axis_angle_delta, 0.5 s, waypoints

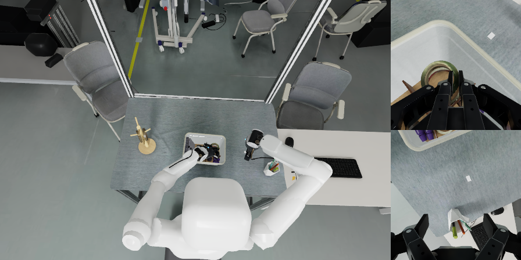R 412 -295 283, 14 -18 -97, 88 -42 20, 87. L 491 -133 96, 43 -58 -69, -74 -67 10, 12. Camera -19 35 1291, 48 -2 -88, 0 -100 2

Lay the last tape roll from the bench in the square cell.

right position: 0.0 0.0 0.0; gripper: 8.9
left position: -0.2 -0.2 -2.0; rotation: 0.10 0.48 -0.87 0.3; gripper: 0.0
